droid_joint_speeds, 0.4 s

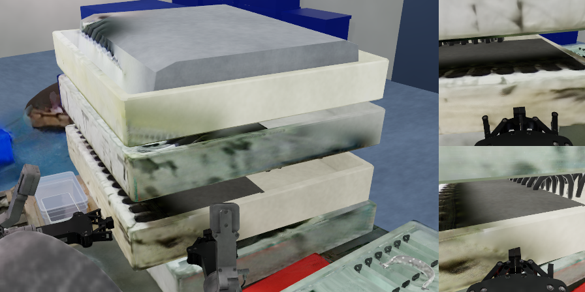R joints 10 11 -23 -78 14 -7 21, 550 0 179, 76 65 0, 65 -76 0, 0. L joints 7 10 -8 -89 -12 -5 -43, 494 182 176, 83 -56 -2, -56 -83 1, 0. Camera -90 -397 703, 79 46 -42, 51 -86 1

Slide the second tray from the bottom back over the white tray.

[0.03, 0.00, 0.00, 0.03, 0.01, 0.00, 0.01, 1.00, -0.02, 0.00, 0.01, 0.01, 0.01, 0.01, 0.01, 1.00]
